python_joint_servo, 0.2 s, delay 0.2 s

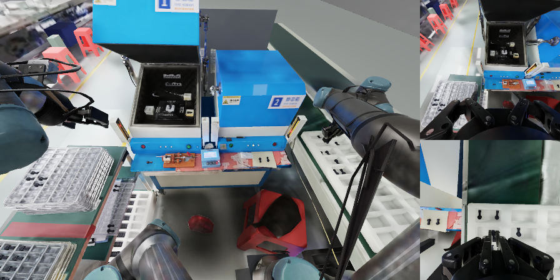R joints -114 -114 -86 -70 90 -208, 529 -637 152, 0 0 -100, 6 -100 0, 13. L joints -44 -53 -110 -85 70 -139, 374 316 423, 49 2 -87, 2 -100 -1, 88. Camera 33 -10 750, 65 -4 -76, -4 -100 2
right.servo_j([-1.997, -1.991, -1.498, -1.221, 1.570, -3.628])
right.gripper.move(0.013)
left.servo_j([-0.764, -0.927, -1.925, -1.480, 1.226, -2.419])
left.gripper.move(0.088)

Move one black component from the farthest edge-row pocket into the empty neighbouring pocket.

right.servo_j([-1.996, -2.019, -1.548, -1.145, 1.570, -3.627])
right.gripper.move(0.026)
